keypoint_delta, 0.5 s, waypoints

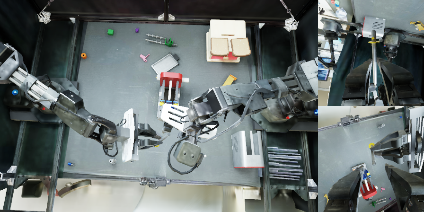R 32 672 104, -40 90 -18, -89 -34 30, 38. L -3 738 92, 78 62 -9, -5 19 98, 7. Camera 1035, -1 97 26, 100 1 0

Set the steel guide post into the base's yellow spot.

R488526496496499501504502499 L500500500500499493500502507
